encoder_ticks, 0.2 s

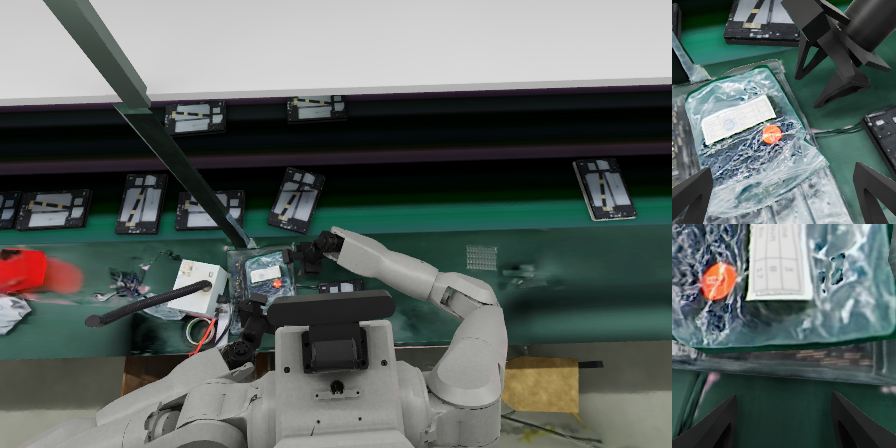R joints -33 -28 68 97 -1 -37 51, 422 110 34, -9 57 -82, 99 14 -1, 56. L joints -39 70 -24 -144 51 9 -44, 286 194 152, 77 -23 -59, -28 -96 0, 87. Camera 54 -10 1296, 38 -1 -93, -7 -100 -2
1673,1727,2819,3154,2036,1623,2629,56,1607,2846,1770,409,2625,2148,1548,87

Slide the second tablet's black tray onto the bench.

1651,1720,2805,3177,2024,1604,2652,45,1607,2846,1770,409,2625,2148,1548,88
